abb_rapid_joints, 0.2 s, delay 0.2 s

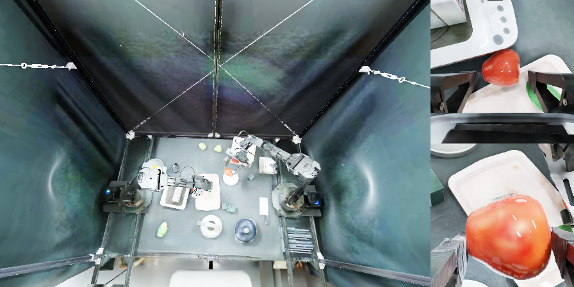R joints -47 9 16 61 86 -130, 120 -92 192, -71 51 -48, 48 85 20, 47. L joints 4 29 2 12 83 -157, 66 108 22, 19 44 -88, 91 -41 0, 64. Camera -218 7 1238, 44 -1 -90, 2 -100 2
T_ROB_R: MoveAbsJ [-46.8,9.2,15.8,60.7,85.5,-130.3], vmax, fine, tool0;
T_ROB_R: g_MoveTo 47.4;
T_ROB_L: MoveAbsJ [4.2,28.7,2.2,12.4,83.2,-157.2], vmax, fine, tool0;
T_ROB_L: g_MoveTo 63.6;

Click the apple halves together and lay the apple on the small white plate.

T_ROB_R: g_MoveTo 41.1;
T_ROB_L: MoveAbsJ [4.2,28.3,3.0,12.1,82.8,-157.4], vmax, fine, tool0;
T_ROB_L: g_MoveTo 64.1;
